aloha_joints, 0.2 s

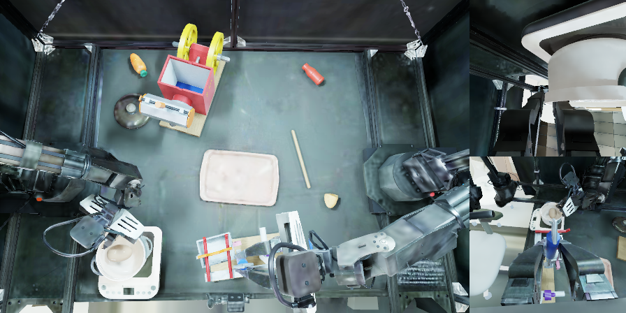R joints 29 -7 11 -41 32 46, -187 2 327, -10 88 -47, 99 13 3, 15. L joints -6 -1 52 -47 77 141, -167 325 95, -67 47 -58, -53 -84 -6, 7. Camera -122 33 850, 22 -4 -97, -1 -100 4
[-0.097, -0.012, 0.907, -0.813, 1.348, 2.455, 0.11, 0.512, -0.122, 0.195, -0.712, 0.553, 0.803, 0.23]

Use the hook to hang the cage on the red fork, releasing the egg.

[-0.091, 0.016, 0.914, -0.819, 1.326, 2.477, 0.00, 0.512, -0.122, 0.195, -0.712, 0.553, 0.803, 0.00]
